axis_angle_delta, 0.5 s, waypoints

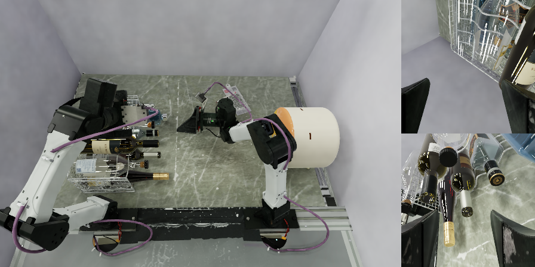R 334 44 130, 8 100 -5, 67 -9 -74, 61. L 272 270 305, 68 -3 -73, -73 -8 -68, 87. Camera -189 1 931, 52 -4 -85, -1 -100 4

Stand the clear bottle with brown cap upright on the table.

right position: -0.3 10.2 1.4; rotation: 0.46 -0.60 0.65 5.4; gripper: 6.1
left position: 0.1 0.3 -0.9; rotation: 0.93 0.33 -0.14 4.6
